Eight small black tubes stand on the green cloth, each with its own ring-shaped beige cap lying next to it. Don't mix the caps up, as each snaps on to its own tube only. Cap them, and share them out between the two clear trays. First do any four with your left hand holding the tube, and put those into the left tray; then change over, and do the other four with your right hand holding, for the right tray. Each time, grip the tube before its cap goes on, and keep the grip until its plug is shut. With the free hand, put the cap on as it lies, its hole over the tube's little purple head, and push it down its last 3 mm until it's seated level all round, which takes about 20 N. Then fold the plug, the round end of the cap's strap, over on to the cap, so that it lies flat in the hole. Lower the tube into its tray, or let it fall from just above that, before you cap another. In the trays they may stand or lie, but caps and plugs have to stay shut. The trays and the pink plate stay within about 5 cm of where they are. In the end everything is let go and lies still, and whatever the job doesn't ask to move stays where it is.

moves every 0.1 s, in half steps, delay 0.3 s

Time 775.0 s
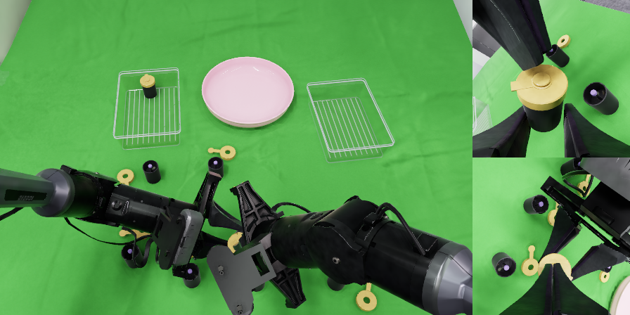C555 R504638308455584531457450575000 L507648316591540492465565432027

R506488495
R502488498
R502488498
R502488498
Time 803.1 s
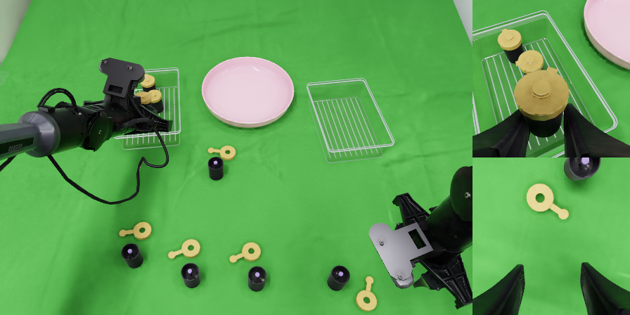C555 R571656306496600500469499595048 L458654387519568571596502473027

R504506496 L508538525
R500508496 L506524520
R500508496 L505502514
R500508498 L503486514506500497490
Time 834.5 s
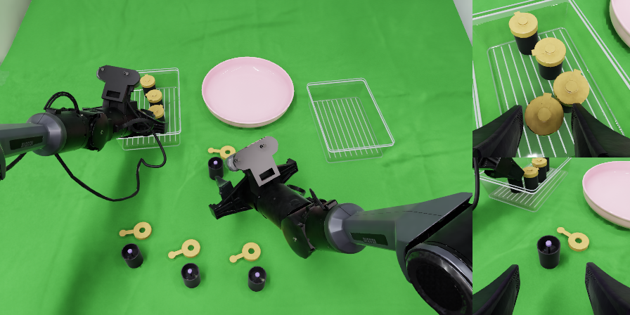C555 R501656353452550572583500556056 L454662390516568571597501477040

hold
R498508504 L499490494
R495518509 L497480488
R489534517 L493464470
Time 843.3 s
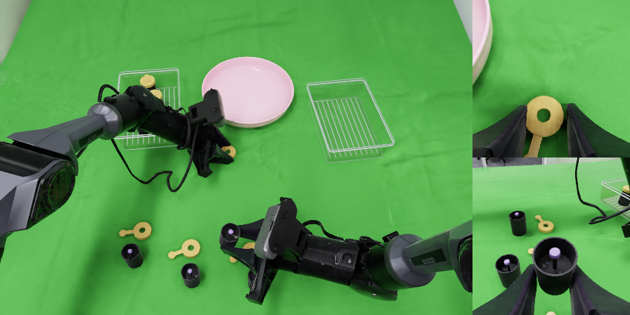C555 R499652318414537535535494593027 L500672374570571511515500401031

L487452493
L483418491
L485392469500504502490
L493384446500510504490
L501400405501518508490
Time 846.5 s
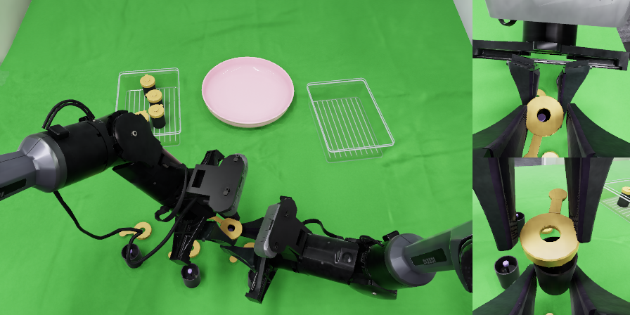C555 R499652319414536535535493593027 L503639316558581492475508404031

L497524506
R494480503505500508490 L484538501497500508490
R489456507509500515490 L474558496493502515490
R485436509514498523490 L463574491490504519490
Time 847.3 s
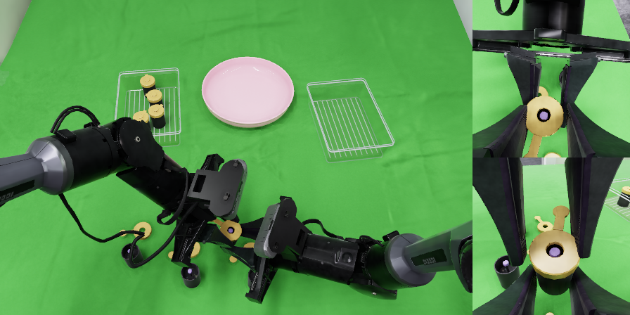C555 R499652318414537535535493593027 L503643317557582492474509404031

R483424510516498527490 L463572487490504519490
R487446507512498519490 L475548490493504513490
R492470505507500511490 L489524495495500507490
R498490502502500504490 L498506496496500502490
R502506500500500498490 L506490497500500496490
R502504500 L502494500500500498515
L500496502500500498515
L500494502498500500516
R502508498 L498494502500500500507
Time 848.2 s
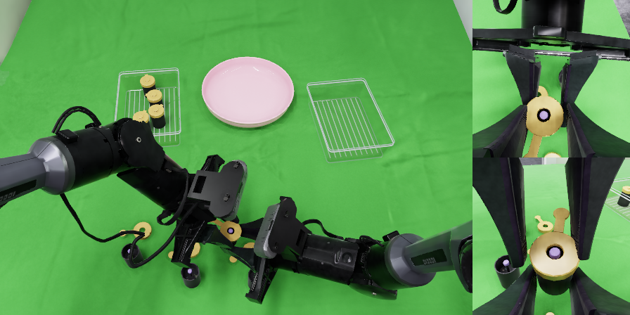C555 R499652318414536535535493593027 L503644317557582492474509404033

R502510498 L487492507
R502510498 L475492512
R502510498 L461494518
R502508498 L452498520
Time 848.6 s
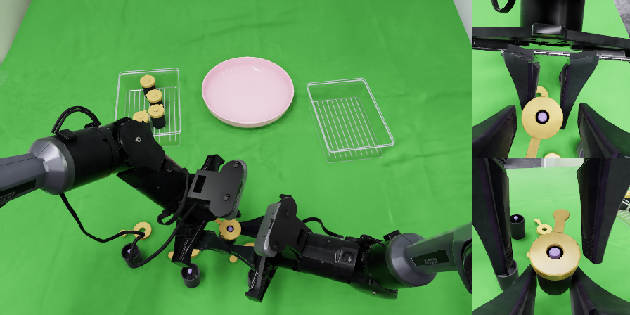C555 R498651319414536536535492593027 L503644317557582492474509404051

R502508498 L447508519498502500490
R500508498 L447514517498502500490
R500508498 L457514512498502500481
R500506498 L469512509498502500485
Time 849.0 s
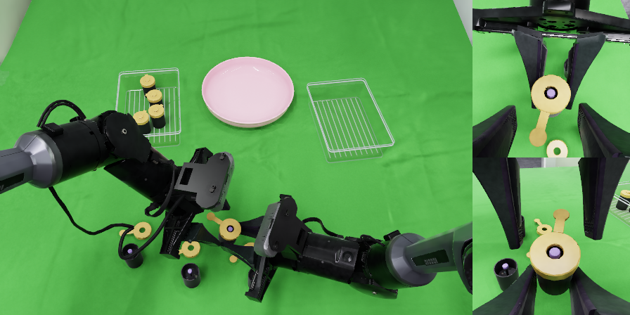C555 R498651319414536536535492593027 L497643320557582493475510404049

L482506502496502498475
L492504497496502498481
L495504494494502499483
L497504494494502501491
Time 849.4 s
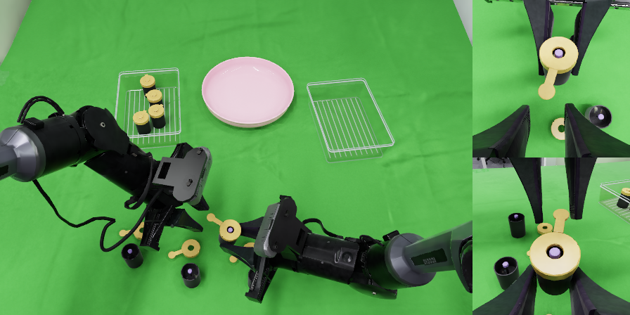C555 R498651319414536535535493593027 L491645323557582495476511404028

L497504494
L497504494
L498504496
hold
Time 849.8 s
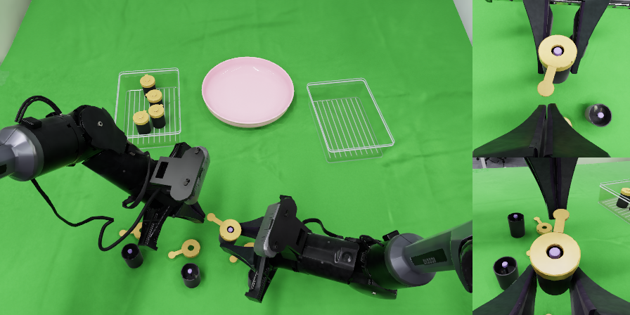C555 R499651319414536536535493593027 L490645323558581494475510404000

hold
hold
hold
hold
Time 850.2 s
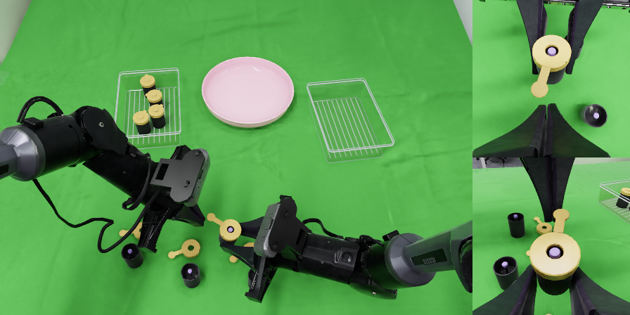C555 R499651319414536536535493593027 L490646322557581492474508404000

L504496502
L510492503
L514482501
L518474498
L521470492
L525464486
L527464484
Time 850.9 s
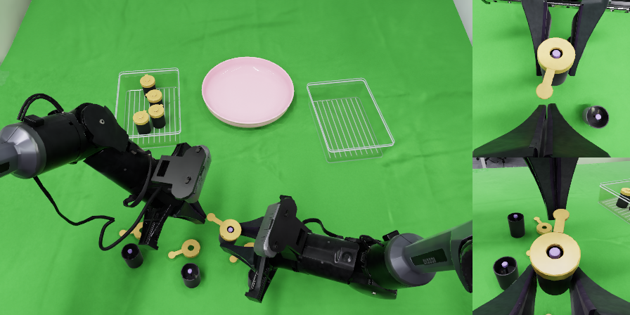C555 R499651319414536536535493593027 L491645323558581492475508404000

L530464481
L535472483
L539478482
L541486484
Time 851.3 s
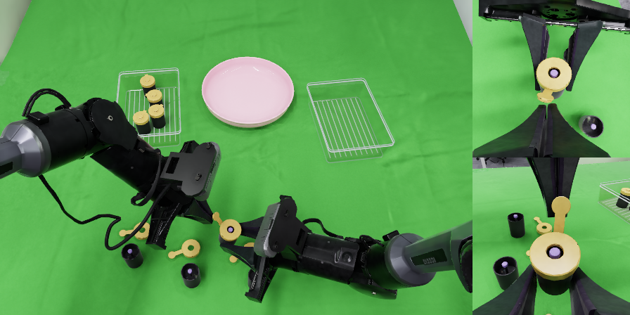C555 R499651319414536536535493593027 L495641321557582491475507403000

L541494488506500497500
L530506497506498497500
L518518504506498497500
L511524507
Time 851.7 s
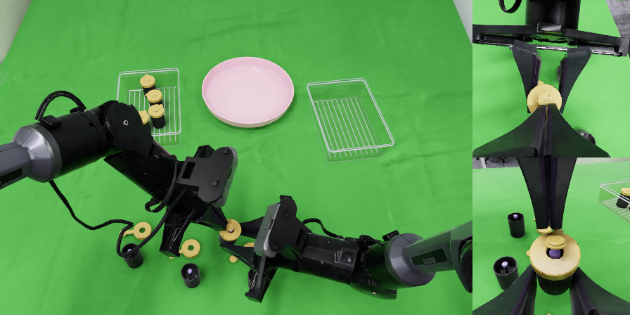C555 R499651319414536536535493593027 L500639317557582489473505404000

L504528504
L500508500
R500494500 L498488500
R498492500 L482470502
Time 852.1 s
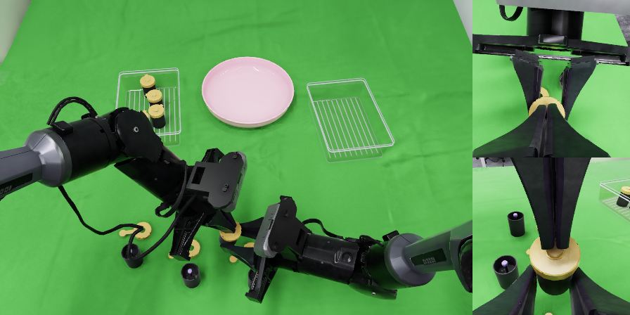C555 R499652319414537535536493593027 L503641317558581490474507404000

R498492500 L467452507
R498494500 L459450508
R500494500 L459454510
L474470506
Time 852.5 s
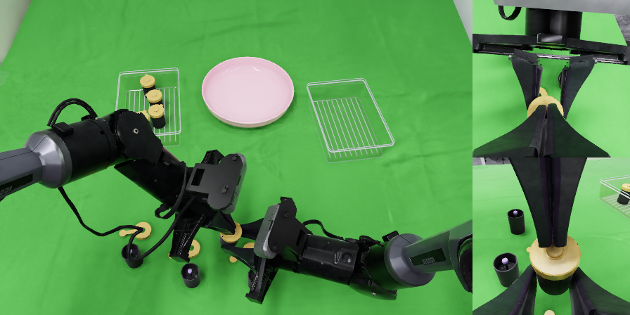C555 R499652319414537535536493593027 L502640317557581490473507404000

L488482503
L496486502
L500488502
L500488502
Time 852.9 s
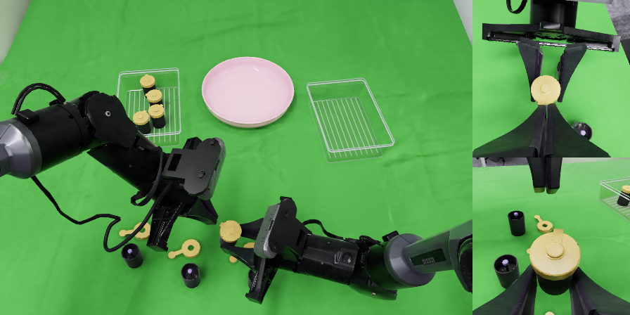C555 R499652319414537535536493593027 L496635318558581490475506403000

L500488502
L500490502
L500492502
L500496502
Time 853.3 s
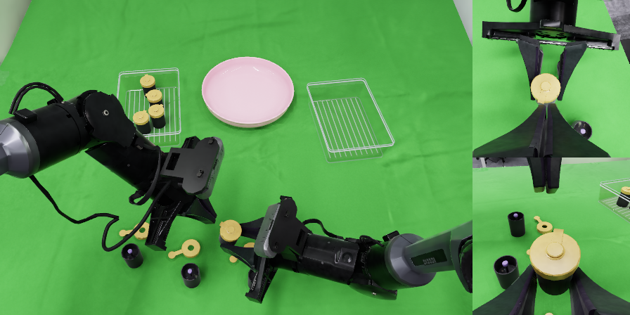C555 R499652319414536536536493593027 L495635318557581491475507403000

hold
hold
hold
R508502517500506498490 L500506502500494502514
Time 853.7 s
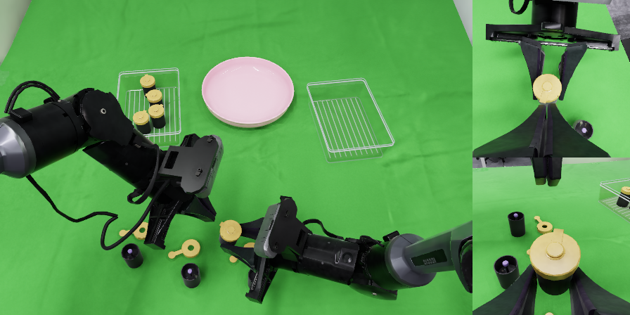C555 R499652319414536536536493593027 L495634319558581492475508404000

R517504535502512496490 L498512504501490506506
R541506577501530490490 L497528510499478510500
R565508615503546486490 L495544512499470514500
R591506640500558482490 L491562517500456518509
R608502647498562482490 L490572519500448520509
R625500639495566484490 L492572521503442516512
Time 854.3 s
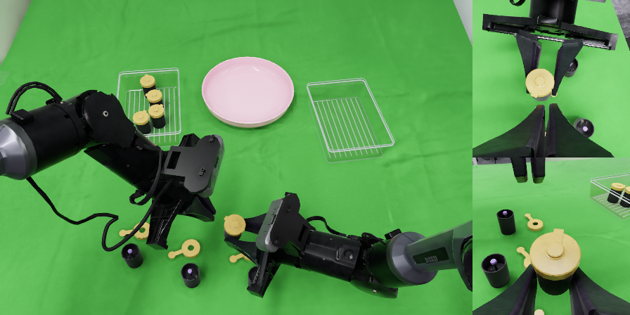C555 R502652324418538542542492590027 L495635320555583495480508402002

R634500630493568487490 L494570523507440511508
R645498615487568489490 L500564520508440503512
R652496607483570491490 L506558520510442497509
R661496590478572498490 L517550511511448487512
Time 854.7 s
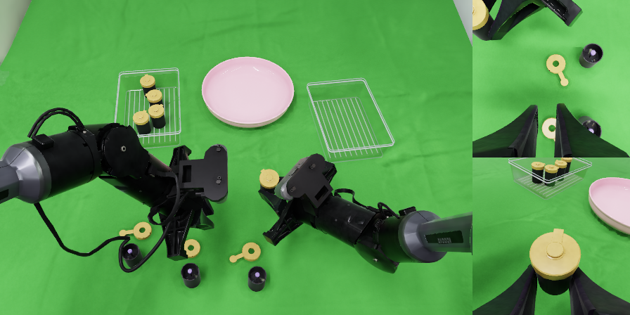C555 R519653346440546566569488571026 L494644323546588511506509401016

R666496577474572504490 L526540504512452479509
R649494569473566511490 L537530491509458471512
R631494566471560515490 L545522482505464463508
R582498585477540514490 L546516472501474462509
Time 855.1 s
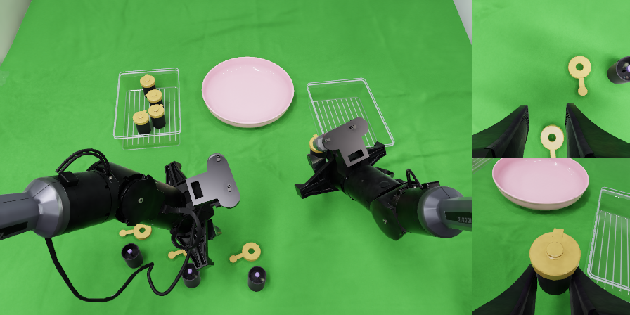C555 R540653361467553578589488545026 L494651325541587528533514407030

R541508603479524512490 L545512466499482462506
R512520613480510506490 L533510469495488470505
R501524616482504502490 L526510474494494476500
R500528610484504499490 L514510483497498488500
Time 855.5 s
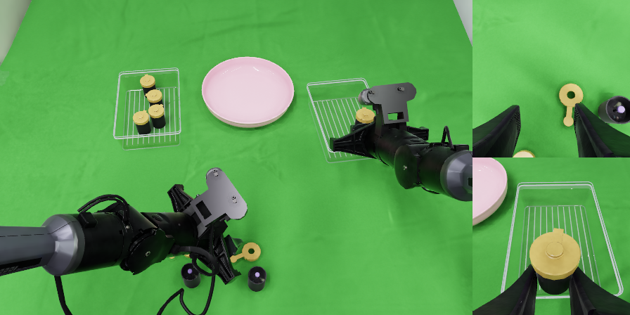C555 R563651375491562578599499512026 L501654322549576542556509418045

R501530602486504499490 L507512487497498494500
R506542584486506499490 L503514490
R506550570488504497490 L499514492
R507562550490504499490 L499516492
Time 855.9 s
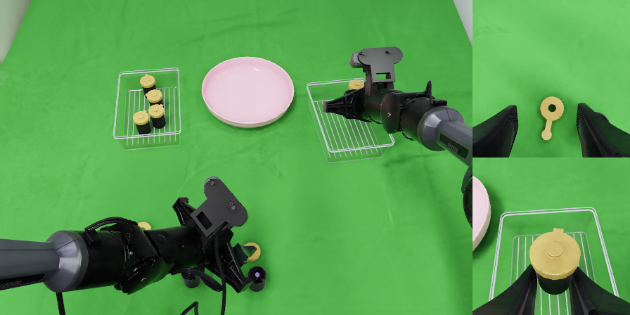C555 R562653395492568573600501509027 L505653319556570544561501420049

R505570536492502499490 L499516492
R506560522 L499512494
R507546513 L500506496
R507524507
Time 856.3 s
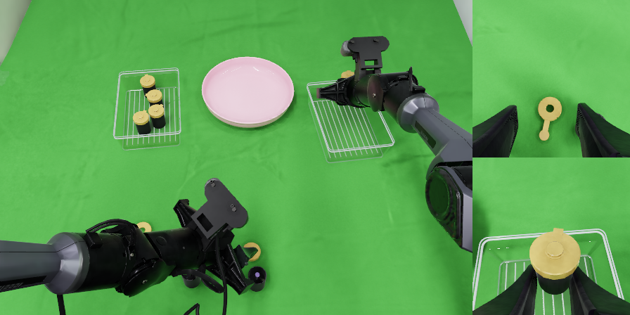C555 R562660406494571571600501508027 L506653319556570544561501421049

R507510505
R509504505500502500515
R508502503500502500515
R508504503500502500510
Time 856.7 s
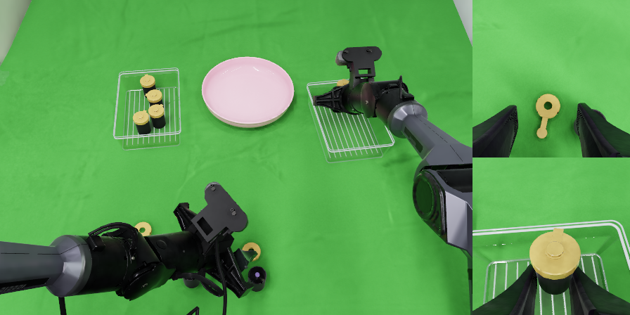C555 R562668409494572569600501508027 L506655318556570543561500421049

R508504503
R506504503
R504504502
hold
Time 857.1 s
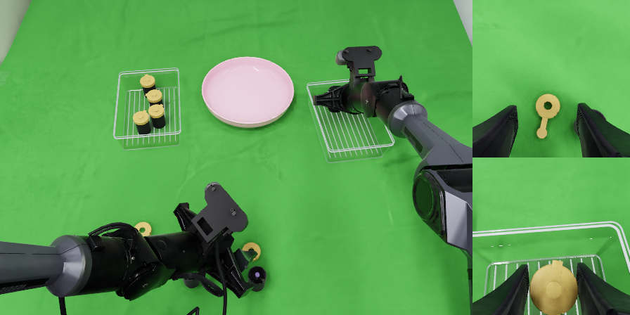C555 R562668409494572569600501508040 L506655318556570543561500421049

hold
hold
hold
R501490494
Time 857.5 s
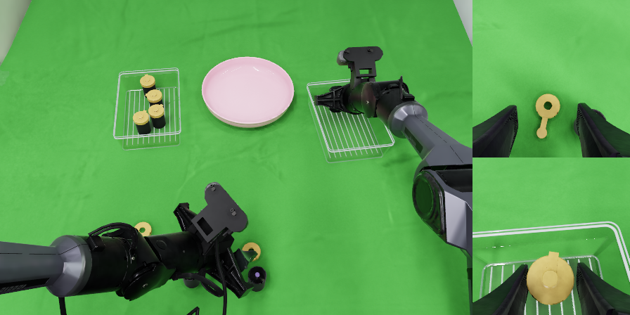C555 R563668409494572569600501508040 L506655318556570543561500421049

R501480488
R501462472
R502442458
R501436440504498502500
R499438428508498501500
R500450410512498503506
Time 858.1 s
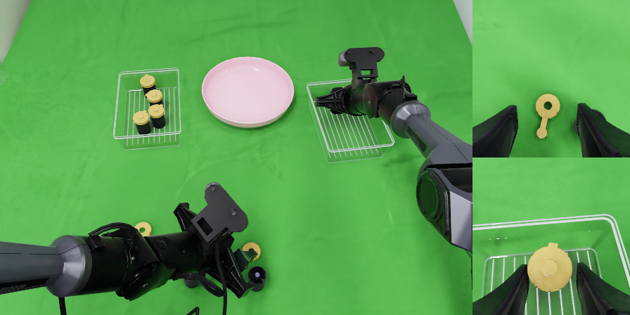C555 R563668407495573568600501507040 L506655318556570543561500421049

R501462400512498503506
R504468389514498501505
R507472383514500501500
R508478385518492494500
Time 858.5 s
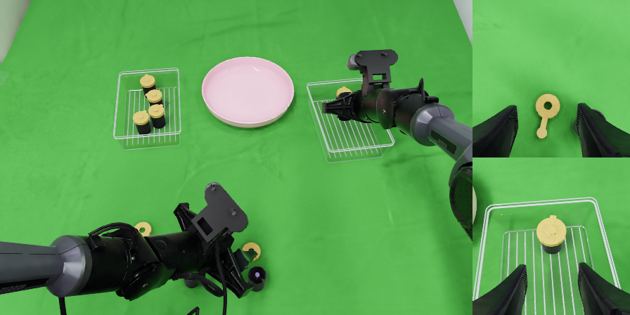C555 R563658393494571570600501508044 L506655318556570543561500421049

R504484391519484486500
R481492405520466480500
R460498415522448474500
R430504412522434478505
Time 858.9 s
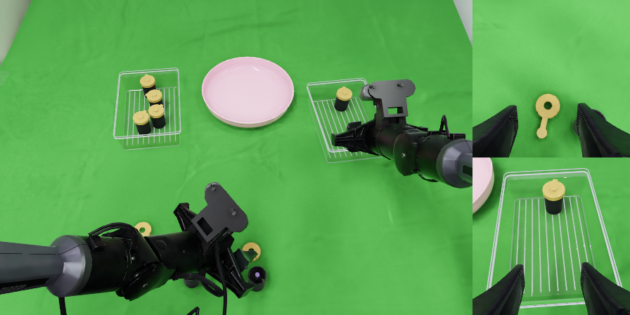C555 R564655376492568573600500510048 L506655318556570543561500421049

R411508404519426484505
R397510387514424495500
R392510375508424503500
R395508363503428510500
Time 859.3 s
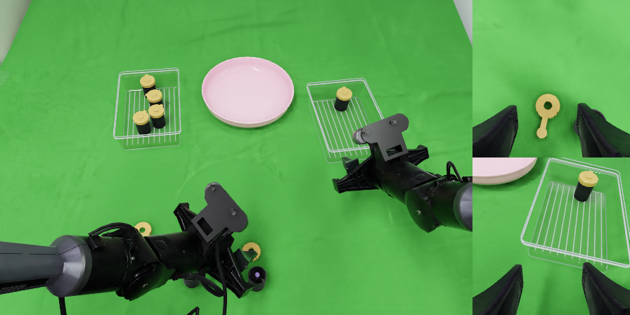C555 R558656359479561576591485538051 L506655318556570543561500421049

R400506354499432514500
R412500347493436517500
R420496345490440519500
R428498354488446521500
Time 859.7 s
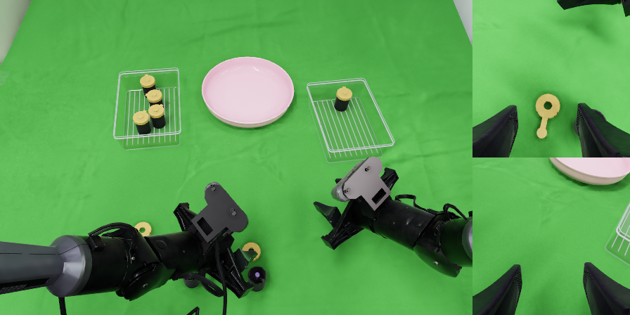C555 R541658339448558563568483572052 L506655318556570543561500421049

R434504365486452521500
R443522405489466517500
R450542434491476511500
R462544461494486505500
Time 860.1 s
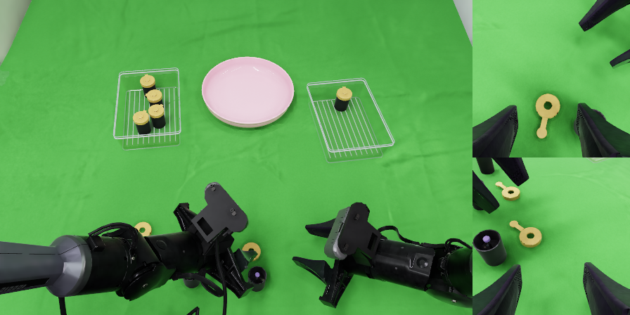C555 R529658319427555541544491589052 L506655318556570543561500421049

R474538480498494502500
R487522489
R493510495
R495502494
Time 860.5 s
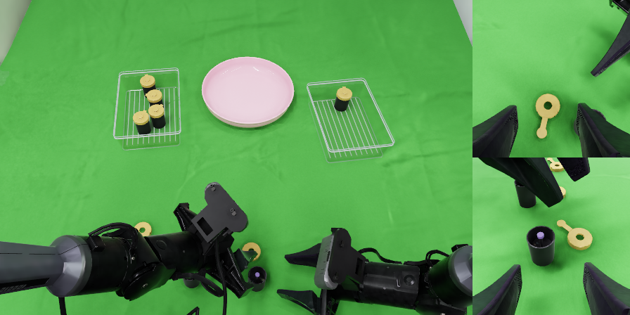C555 R521664307418551526530499596052 L506655318556570543561500421049

R495500494
R495500494
R495500494
R495500494
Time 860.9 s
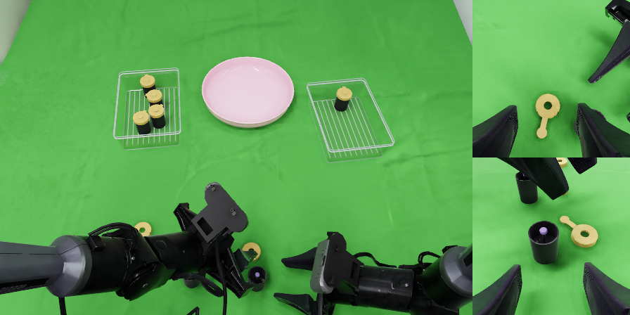C555 R520666307418551526529499596052 L506655318556570543561500421049

R497502494
R499502494
R500502496
hold
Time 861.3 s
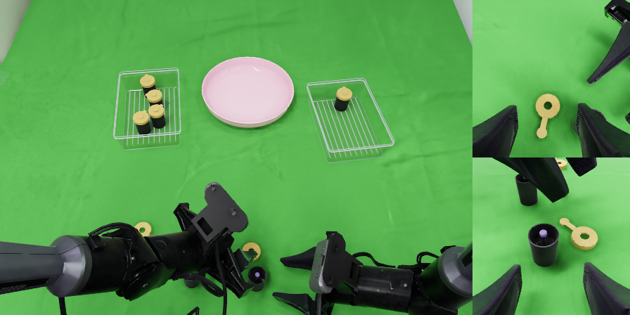C555 R520666307418550526529498596052 L506655318556570543561500421049

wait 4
R492502501
R484506501
R470516503500498500500
R458522506
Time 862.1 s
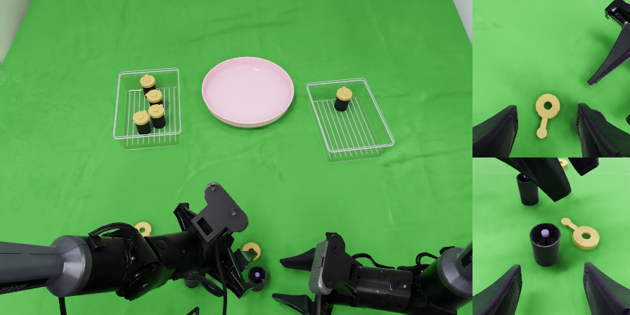C555 R520666307418550526529499596052 L506655318556570543561500421049

R459528510500496500494
R463528515502496500494
R477522516502496500495
R485514513
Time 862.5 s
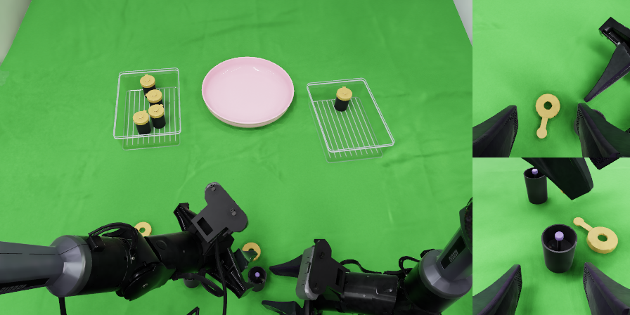C555 R515670305418551523528501596051 L506655318556570543561500421049

R493508511
R497508508
R501508506502500498468
R501508506500500496468
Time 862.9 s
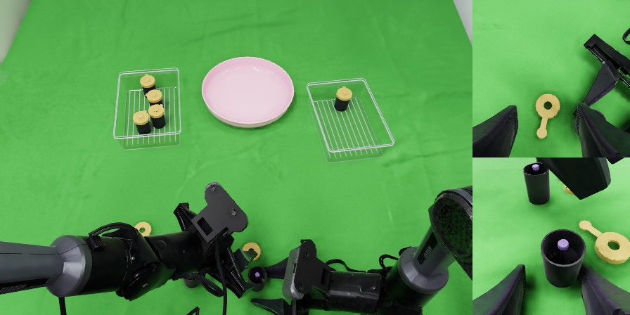C555 R511673306417551522526501597045 L506655318556570543561500421049

R500508504500500496482
R502508504500500496487
R503496506500500498488
R504482504500500498488
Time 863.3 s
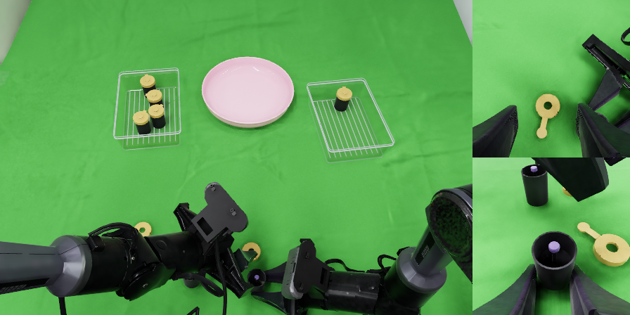C555 R511673306416550523526500597026 L506655318556570543561500421049

R511452505500502498490
R514422505500504500490
R518408518505510506490 L502506502
R525412532505518508490 L504512504
R530434570509530511490 L509526507
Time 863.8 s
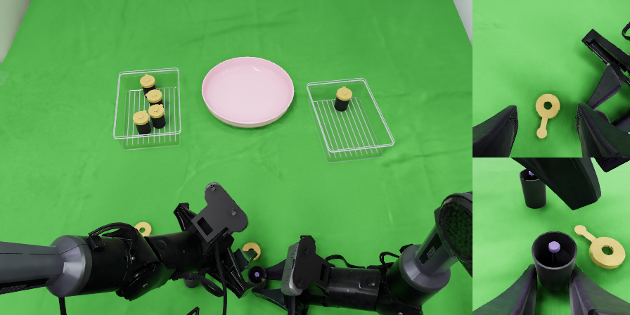C555 R511671307417552522526500596026 L506655318556570543561500421049

R533448601513538515490 L513534513
R539460623518542516490 L517540514
R543460639522544518490 L522540516
R536468609520534516490 L522526516
